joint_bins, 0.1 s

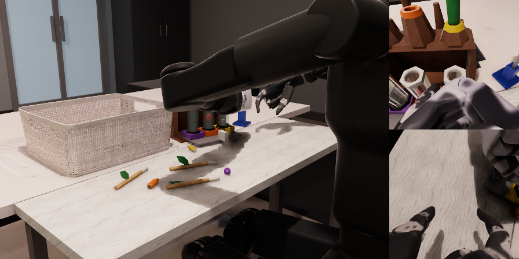R joints -32 -57 28 7 8 -1 38, 420 -226 81, -25 63 -74, 93 36 0, 52, tips 6 86 172, 7 156 180, -12 101 122, -23 102 122, -37 101 124. L joints -70 14 -88 13 102 6 -2, 513 -130 94, 84 -13 -52, -19 -98 -5, 42, tips 29 103 164, 31 167 168, 30 111 106, 50 114 101, 65 118 97. Camera -250 746 357, 69 -67 -28, -70 -72 0

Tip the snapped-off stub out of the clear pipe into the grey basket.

128 128 128 128 128 128 128 160 128 128 128 128 128 128 128 128 128 128 128 128 128 128 128 128 127 128 131 127 128 130 121 128 128 128 128 128 128 128 128 128 128 128 128 128 128 128
